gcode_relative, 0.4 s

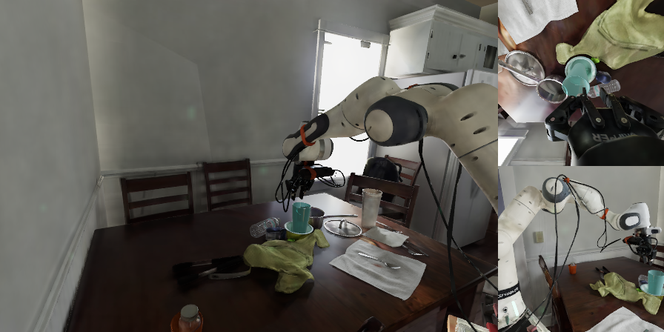R 655 -406 223, 15 -14 -98, 51 86 -4, 38. Camera 200 552 586, 59 -78 -21, -79 -61 3

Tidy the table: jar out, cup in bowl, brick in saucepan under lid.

G91 G1 X11.6 Y2.9 Z0.7 A-0.1 B0.1 C-0.8 S38.2
